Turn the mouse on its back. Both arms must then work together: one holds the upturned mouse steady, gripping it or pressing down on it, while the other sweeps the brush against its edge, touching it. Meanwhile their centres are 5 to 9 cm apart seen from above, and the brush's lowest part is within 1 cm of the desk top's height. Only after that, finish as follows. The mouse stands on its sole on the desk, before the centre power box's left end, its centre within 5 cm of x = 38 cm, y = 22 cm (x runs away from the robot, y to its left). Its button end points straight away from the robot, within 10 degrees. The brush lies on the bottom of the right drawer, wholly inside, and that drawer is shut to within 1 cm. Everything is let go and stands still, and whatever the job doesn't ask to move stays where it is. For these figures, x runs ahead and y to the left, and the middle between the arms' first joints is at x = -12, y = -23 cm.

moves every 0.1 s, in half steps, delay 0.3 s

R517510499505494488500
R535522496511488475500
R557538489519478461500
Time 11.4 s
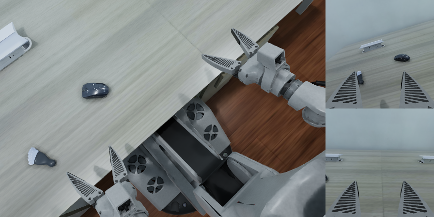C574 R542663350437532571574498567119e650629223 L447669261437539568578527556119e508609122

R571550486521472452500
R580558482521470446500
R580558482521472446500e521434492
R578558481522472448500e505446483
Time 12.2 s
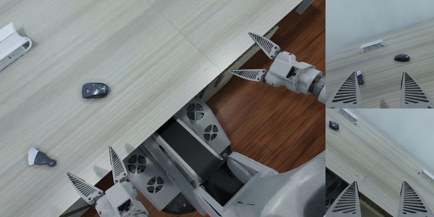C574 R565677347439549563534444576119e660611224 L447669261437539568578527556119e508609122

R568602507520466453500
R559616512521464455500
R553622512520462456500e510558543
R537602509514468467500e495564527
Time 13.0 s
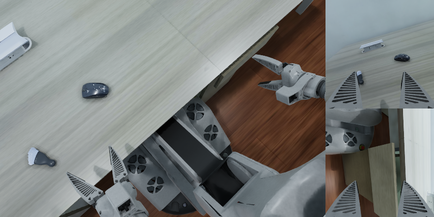C574 R592714348451568555459427554119e661619229 L447669261437539568578527556119e508609122

Re493508496
hold
hold
hold
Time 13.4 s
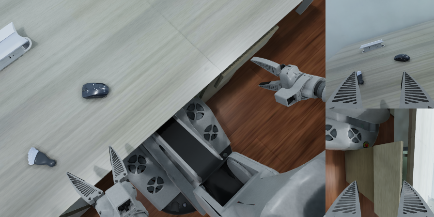C574 R592717348452569554454428551119e661621231 L447669261437539568578527556119e508609122

R491510513
R480520525
R469520534e480556520
R468516539e477558520
R466512532
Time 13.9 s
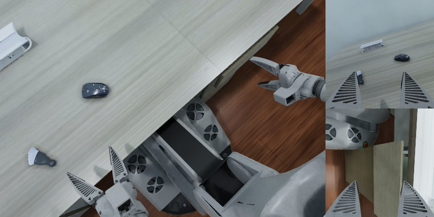C574 R591719350452569554454428551119e660624232 L447669261437539568578527556119e508609122

R470510527
R480508525
R484506521
R491504510
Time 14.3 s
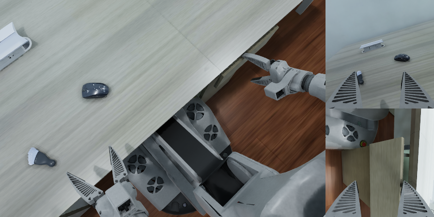C574 R586722356452569554454428551119e657633236 L447669261437539568578527556119e508609122

R496502504
hold
hold
hold
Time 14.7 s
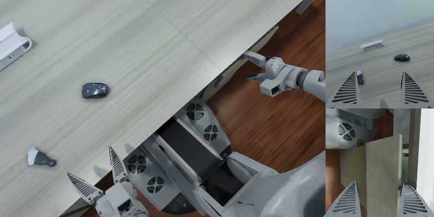C574 R583723359452569554454427551119e656636239 L447669261437539568578527556119e508609122

hold
R500504500
R500508500
R500506500
R501504499
R503504497
R508502491
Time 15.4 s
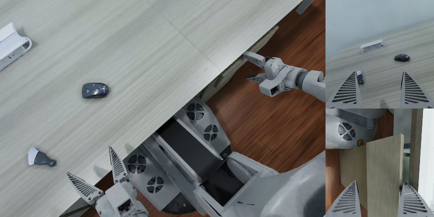C574 R583724359452569554454427551119e656637239 L447669261437539568578527556119e508609122

R512502487497500497500
R523500475491500492500
R529500464484500488500
R538498454479500484500
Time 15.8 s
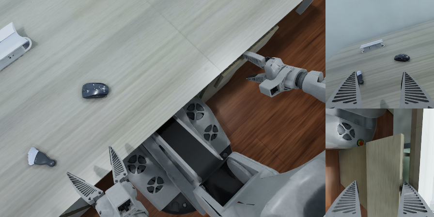C574 R583724359452569554454427551119e656636239 L447669261437539568578527556119e508609122

R546496445478500480500
R552494439478500480500
R554494436479500481500e507472483
R541498451485500487500e496490480
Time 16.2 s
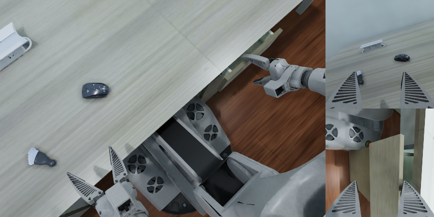C574 R589723353458578547448437558119e659633238 L447669261437539568578527556119e508609122

R541498451487500491500
R549496442485500490500
R542498449488500489500e490486469
R538500454493500493500e476494458
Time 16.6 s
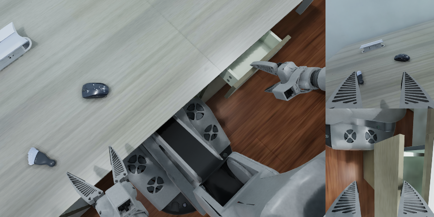C574 R597721343467586538442450564120e660628235 L447669261437539568578527556119e508609122

R536500457
R536500457497500497500
R529500464e471500463
R524500470e463514467
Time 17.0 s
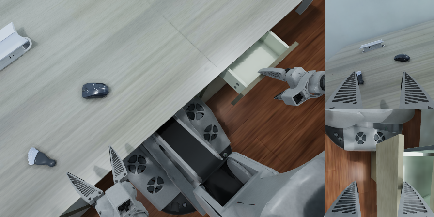C574 R605720335471590533440456567120e658625230 L447669261437539568578527556119e508609122

R517500478
R514500481
R513502482e472518483
R515504484e465526482
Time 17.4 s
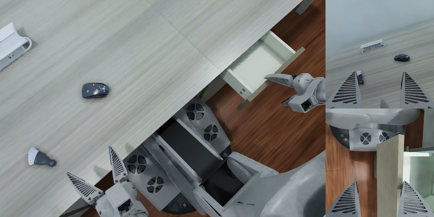C574 R610720329472590532440457568120e653624223 L447669261437539568578527556119e508609122

R512504487
R512502487
R515502486e481512491
R515502486e478516491
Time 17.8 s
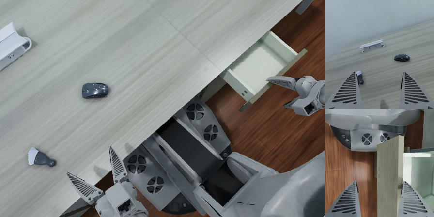C574 R611720327471590532440457567120e648626219 L447669261437539568578527556119e508609122

R508502491
R507502495
R507502495
R505502497
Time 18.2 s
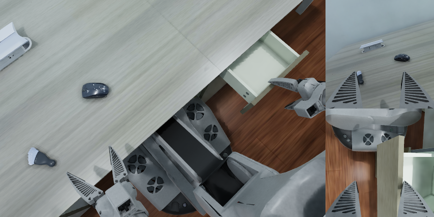C574 R612720325471590532440457567120e645628218 L447669261437539568578527556119e508609122

R500500500500500500500
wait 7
R499466501500500500488 L493502499501496499460
R496432504500500500488 L486506498501494496460
R454406507495502506495 L473510497502488494461
R416396511488506513500e541500539 L464510498502484494487
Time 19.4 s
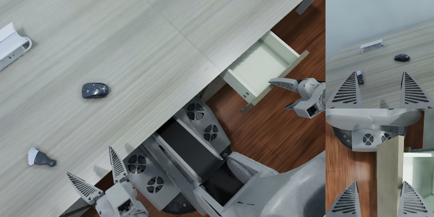C574 R613719326471590532440457568116e645628218 L447669261438539568578527557109e508610122

R381406517484508518500e554520569 L462508498501484493494
R361424521483508522500 L460506497502484494500
R350430522482508524500 L460504500502484494500
R347430522483508525500e549548653 L462508498504482493500
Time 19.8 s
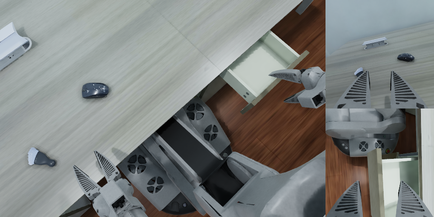C574 R602702327467590527445458572107e651627223 L443672261435542563575522563059e508617124

R344426525483508525500e545534679 L460506500502482494500
R351432517481508521500 L462508498502484494500
R347446519481510521500 L462508498504484493500
R341456525484510521500e464520703 L460510497504482493500
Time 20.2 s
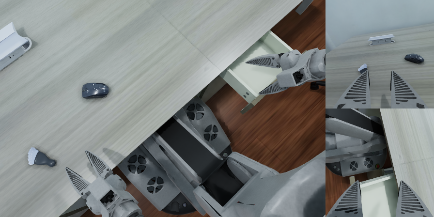C574 R575688331455587518458461582107e659637248 L436674261430545556568517571059e508628128

R343474532487514518500e447504699 L460508497502482494500
R349492535488514513500 L462508498502484491500
R348492539488516513500 L463510499502484491500
R344482549488518516500 L459508498502484494500e522570565
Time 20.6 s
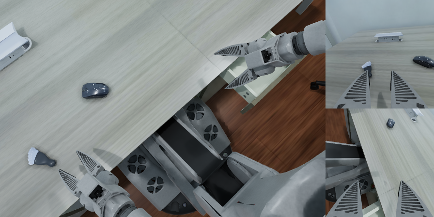C574 R544680333443582509470469590107e655644285 L429676260427548549561512579059e508640136

R340476551488518519500 L463508499504484493500e528572573
R337474548488518519500 L467510501505484491500
R338480538486518519500e386486586 L466510499505482491500
R342486539484520515500e385484572 L466512499502484491500e514554584
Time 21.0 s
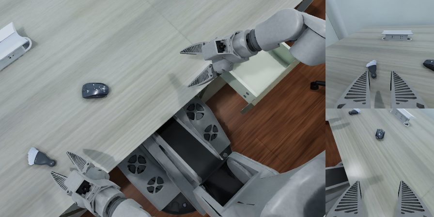C574 R518683335438579505479478595107e637650309 L423678259425551542553509584059e509650144

R335498514483516528500e422514516 L465512501502484491500e515552591
R325498489481512545500e455542460 L465510501502482491500
R366512446480502552500 L470508500504486493500
R436524446488498535500 L486502504503494497500
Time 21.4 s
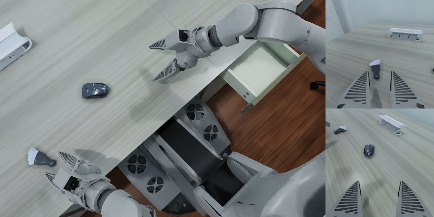C574 R490682340431572503491487599107e615653321 L417681259424555535544504589059e513661158

R452536433488496535500 L489504498501494499500e515514540
R461526447492496530500 L491504498e519514539
R468530442489496528500 L503502508
R464524450492496530500 L503500505
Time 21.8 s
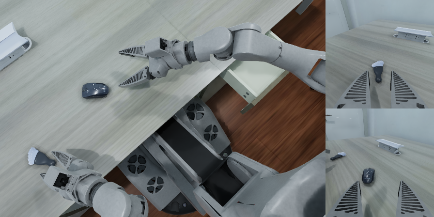C574 R461682335410544500497495600107e614661309 L411683259423558529536501593059e514667171

R477520463494498519500 L502498504
R494512486496500504500 Le505502510
R501506496
R503506497
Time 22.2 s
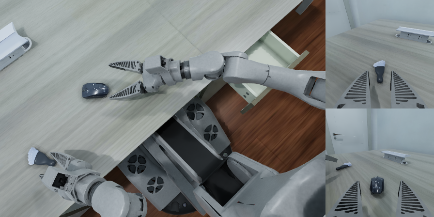C574 R454685325403525495495499600107e616666298 L411683259423558528534500594059e516669175

R503506497
R501506496
R503506497
R503504497
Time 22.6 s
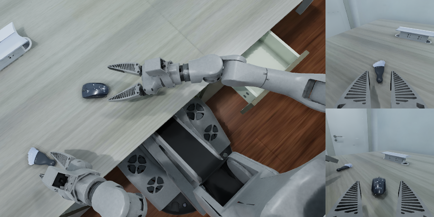C574 R453686324403524495495499600107e616666297 L411683259424558528535500594059e517669176

R501504499
hold
hold
R481518497 L486522504
R464538492500504500500 L474544509500498500500
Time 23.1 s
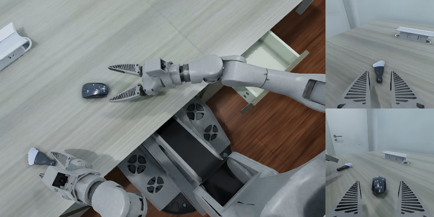C574 R453686324403524495495500600107e616666297 L411683259424558528535500594059e517669176

R440542498 L462568509499496499500e487496488
R428544500502504504500 L457578513e486498495
R441524506 L468558509
R459504507 L478534504
R478496507 L487514502
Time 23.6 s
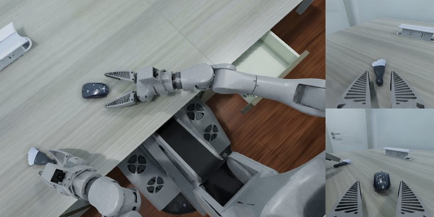C574 R448695322403525496496501600107e610668294 L406690261423558527534500594059e515668174

R490496505 L494504500
R496496504
R496496504
R496496504
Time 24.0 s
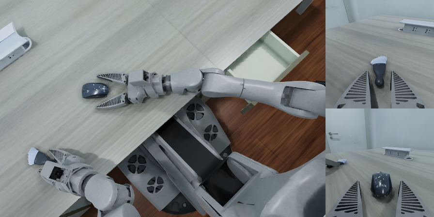C574 R440699322403524497497501600107e602670293 L402698262424559527534500594059e512668173

R497496503
R499496501
R499496501
R499496501
hold
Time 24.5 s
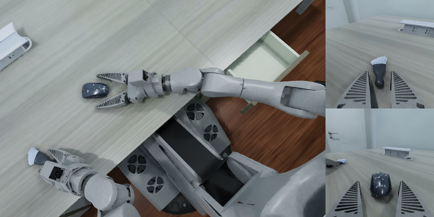C574 R439699322403524498498500600107e602670293 L402698262424558527533500594059e512668173

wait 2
R500500500500500500460 L500500500500498500460
R500500500500500500460 L500500500500498500460
R500500500500500500460 L499500499500498500460
R500500500500500500460 L498500496500498500477
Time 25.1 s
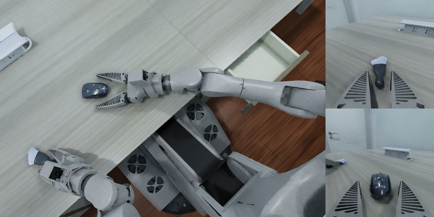C574 R439698322403524498498500600098e602670293 L402698262423558527533500594050e512668173

R500500500500500500460 L500500497500498500477
R500500500500500500460 L500500497500500500477
R500500500500500500460
R500500500500500500460
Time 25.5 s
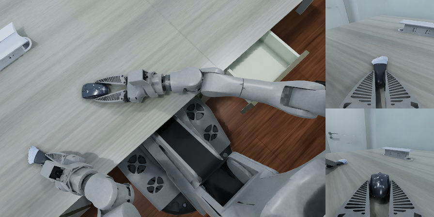C574 R439698322403524498498500600056e602670293 L402698263423558527533500594025e512668174

hold
hold
hold
hold
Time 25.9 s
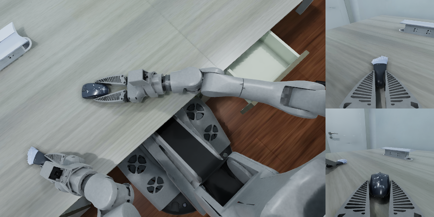C574 R439698322403524498498500600056e602669293 L401698262423558527533500595025e512668174

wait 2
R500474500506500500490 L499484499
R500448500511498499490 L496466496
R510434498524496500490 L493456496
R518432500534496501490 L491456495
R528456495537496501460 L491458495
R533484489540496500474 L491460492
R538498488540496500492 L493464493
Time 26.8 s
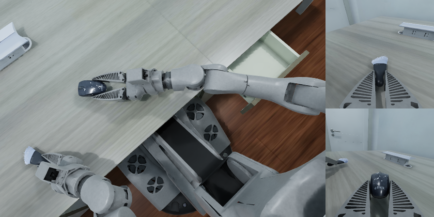C574 R440688322403523499496488599040e605668296 L401693262424559528534500594025e511669176

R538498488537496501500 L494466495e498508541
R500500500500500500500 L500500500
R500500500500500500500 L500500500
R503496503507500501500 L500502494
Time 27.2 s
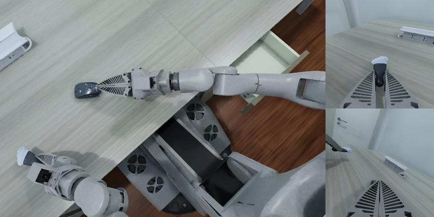C574 R446683321402522503494460592000e612666299 L400686261424559527533500594025e510670181

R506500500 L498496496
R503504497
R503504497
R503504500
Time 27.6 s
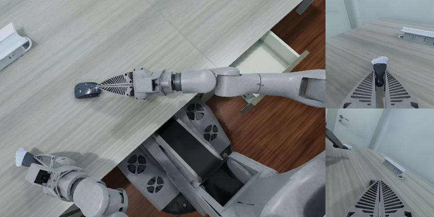C574 R446682321402521503494457590000e614666300 L400685260423558527533500594025e511671183

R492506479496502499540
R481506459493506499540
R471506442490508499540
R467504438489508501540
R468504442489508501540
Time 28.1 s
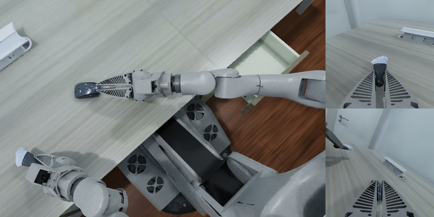C574 R445682319402521504495458590022e613666299 L400685260423558527533500594025e511671183

R468504442489508501540
R467506438489508501533
R468508442489508501520
R467508444489508501507
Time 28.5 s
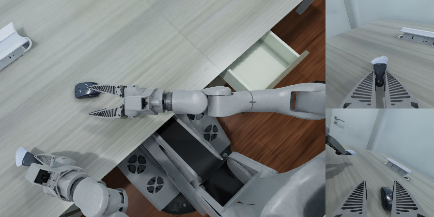C574 R439682308402521508499463593075e608669292 L400685260423558527533500594025e511671183

R465508440490508499500
R470508444490508499500e465504437
R468506442489508501500e465500434
R468510434487510499500
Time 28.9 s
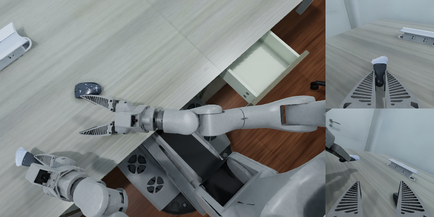C574 R432683295403520512505470595106e600672281 L400685260423558527533500594025e511671183

R470510441490508499500
R484506467493504499500e480496480 Le499500501
R495504490e494500510 Le499500501
R483504474496504499500
